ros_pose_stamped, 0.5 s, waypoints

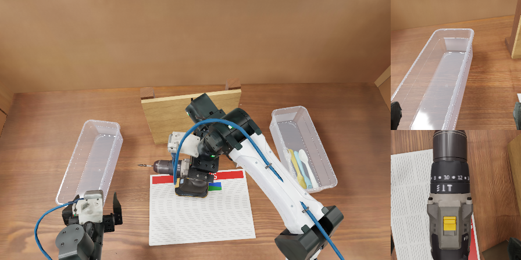R 311 17 259, 6 35 -94, 99 -14 1, 94. L 229 293 209, 91 15 -39, 9 -98 -18, 94. Camera 45 21 933, 47 -1 -88, -3 -100 -1
right_pose: {position: {x: 0.3108, y: 0.0174, z: 0.2586}, orientation: {x: -0.743, y: -0.645, z: -0.139, w: 0.111}}
right_gripper: {position: 0.0936}
left_pose: {position: {x: 0.2291, y: 0.2932, z: 0.2085}, orientation: {x: -0.833, y: 0.010, z: -0.544, w: 0.099}}
left_gripper: {position: 0.0937}

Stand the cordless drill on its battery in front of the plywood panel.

right_pose: {position: {x: 0.3120, y: 0.0251, z: 0.2534}, orientation: {x: -0.744, y: -0.643, z: -0.134, w: 0.119}}
right_gripper: {position: 0.0948}
left_pose: {position: {x: 0.2246, y: 0.3037, z: 0.2078}, orientation: {x: -0.787, y: -0.078, z: -0.610, w: 0.046}}
left_gripper: {position: 0.0946}
